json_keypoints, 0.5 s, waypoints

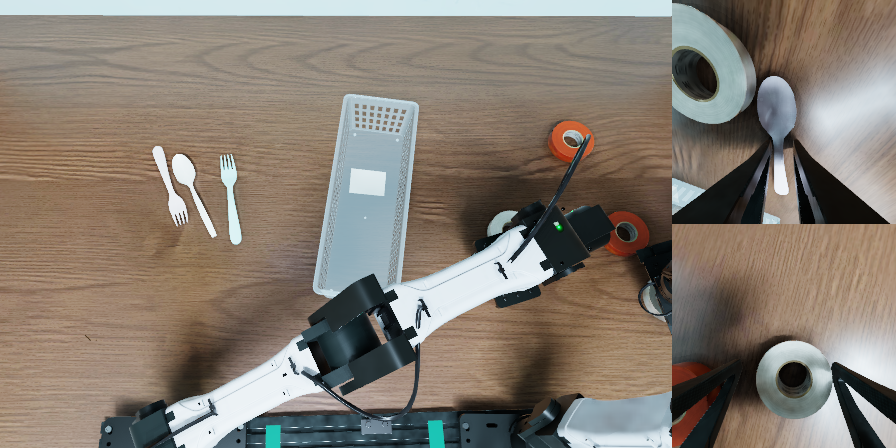R 214 -511 23, 10 -49 -87, -98 -20 0, 92. L 242 -222 16, 11 0 -99, -95 -29 -10, 24. Camera 54 25 792, 34 0 -94, 0 -100 0
{"right": {"points": [202.2, -452.3, 126.7, 269.4, -499.7, 22.9, 159.5, -522.3, 22.7]}, "left": {"points": [229.1, -221.3, 135.3, 221.0, -228.1, 13.8, 262.6, -215.6, 18.1]}}

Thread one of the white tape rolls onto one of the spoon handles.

{"right": {"points": [197.0, -448.3, 119.7, 261.7, -493.9, 13.4, 151.8, -516.5, 15.5]}, "left": {"points": [231.3, -223.2, 132.4, 222.9, -230.7, 10.9, 264.4, -217.9, 15.1]}}
